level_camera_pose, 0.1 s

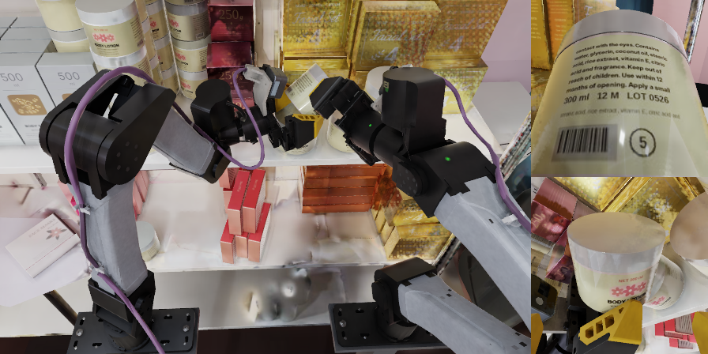R 122 406 507, -34 34 88, 67 74 -3, 93. L 76 450 582, 94 -9 34, 34 -7 -94, 90. Camera 567, 0 75 67, 100 0 0
R531602377466534588567574497093 L519612395594491534534493406090

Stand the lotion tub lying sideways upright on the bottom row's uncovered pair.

R530596377464528589564577502093 L518607396593485534534500406073
